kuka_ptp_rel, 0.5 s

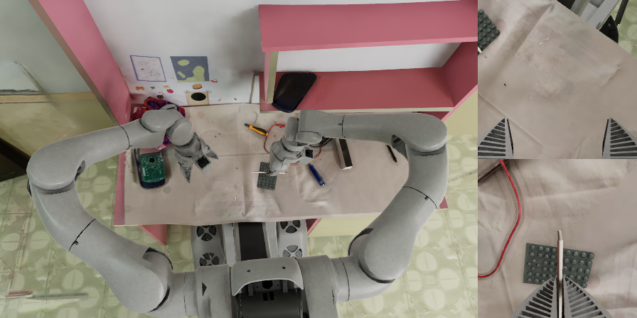R joints 16 -46 -119 -118 -112 53 -18, 424 -89 54, 3 22 -98, -99 14 0, 5. L joints -34 50 136 -115 -11 -1 -56, 437 154 109, 0 -10 -99, -57 82 -9, 119. Camera -42 41 1258, 40 -2 -92, -9 -100 -2

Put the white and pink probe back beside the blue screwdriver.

R: PTP_REL {A1 -0.44, A2 -1.21, A3 0.72, A4 2.24, A5 2.17, A6 0.83, A7 1.25}
R: GRIP(0.6)
